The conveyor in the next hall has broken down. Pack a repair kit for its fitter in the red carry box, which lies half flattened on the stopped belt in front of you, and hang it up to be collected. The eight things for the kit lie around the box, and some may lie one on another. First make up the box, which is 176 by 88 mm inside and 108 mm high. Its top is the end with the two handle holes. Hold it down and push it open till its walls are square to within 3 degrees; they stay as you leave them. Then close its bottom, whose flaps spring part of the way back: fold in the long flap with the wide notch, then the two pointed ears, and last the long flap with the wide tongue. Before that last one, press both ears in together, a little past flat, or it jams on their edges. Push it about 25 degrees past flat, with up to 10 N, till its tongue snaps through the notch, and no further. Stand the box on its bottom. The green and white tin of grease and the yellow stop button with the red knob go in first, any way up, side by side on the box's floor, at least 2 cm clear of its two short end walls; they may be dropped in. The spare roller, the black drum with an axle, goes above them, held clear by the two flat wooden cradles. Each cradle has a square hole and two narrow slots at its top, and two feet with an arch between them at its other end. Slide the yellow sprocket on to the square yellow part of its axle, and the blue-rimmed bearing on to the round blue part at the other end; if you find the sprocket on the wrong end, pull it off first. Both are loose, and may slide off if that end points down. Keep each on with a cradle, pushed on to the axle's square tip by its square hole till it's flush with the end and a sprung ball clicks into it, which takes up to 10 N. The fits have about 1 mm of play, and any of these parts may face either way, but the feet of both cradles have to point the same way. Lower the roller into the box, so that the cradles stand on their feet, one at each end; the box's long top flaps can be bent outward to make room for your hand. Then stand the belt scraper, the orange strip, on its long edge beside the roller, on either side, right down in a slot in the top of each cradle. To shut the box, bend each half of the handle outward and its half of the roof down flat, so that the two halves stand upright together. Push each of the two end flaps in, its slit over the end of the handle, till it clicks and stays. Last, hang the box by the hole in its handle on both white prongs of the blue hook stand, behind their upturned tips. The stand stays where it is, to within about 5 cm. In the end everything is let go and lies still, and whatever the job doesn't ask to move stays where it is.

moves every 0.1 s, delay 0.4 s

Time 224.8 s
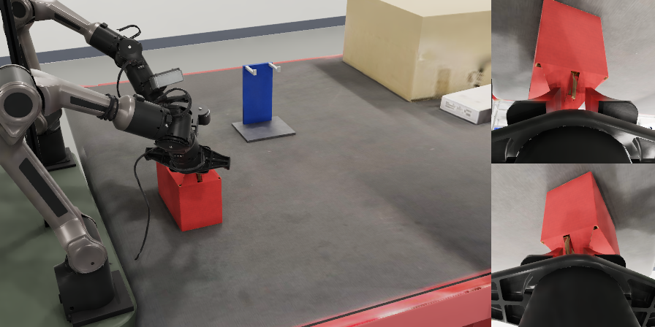C528 R474641505507576565401499512026 L460641542547571447575500566027

R507494483 L491475502499505501500
R508490479 L495474491500509501500
R513480479501499496500 L505481469500516501505
R516471481502500492500 L513489454501521502505
R523454483503503486500 L518500447502523503507
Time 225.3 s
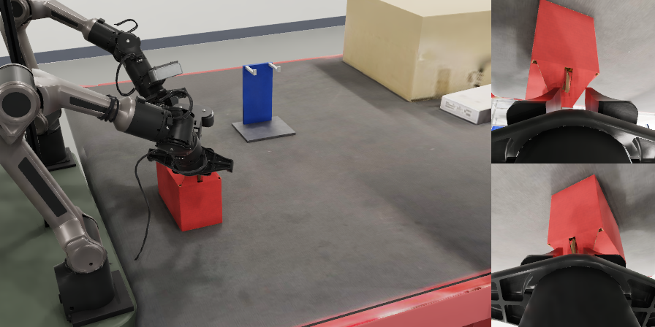C528 R476640502508575565401498514026 L459637546548570447575500567027

R527439484504506481500 L519504449503521502505
R529427483505509477500 L514508462502516500500
R529422482506511477500 L509509473501512499500
R529420481507513477500 L503512487501507499500
R530418480507514477500 L499513494500504499500
